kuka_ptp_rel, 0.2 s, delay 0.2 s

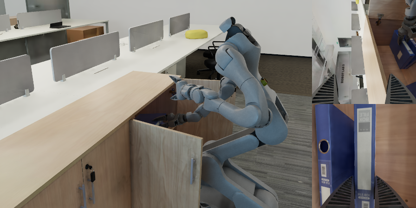R joints -50 -26 -15 -46 -62 8 -27, 577 -392 90, 95 0 -32, 32 0 95, 47. L joints 107 38 5 -159 74 -6 -14, 329 -29 507, 72 -67 -15, -11 10 -99, 118. Camera -249 1665 1056, 35 -87 -34, -93 -37 0

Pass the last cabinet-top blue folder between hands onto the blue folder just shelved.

R: PTP_REL {A1 -4.01, A2 -0.69, A3 1.02, A4 -4.46, A5 0.42, A6 -1.05, A7 0.26}
R: GRIP(62.5)
L: GRIP(119.9)
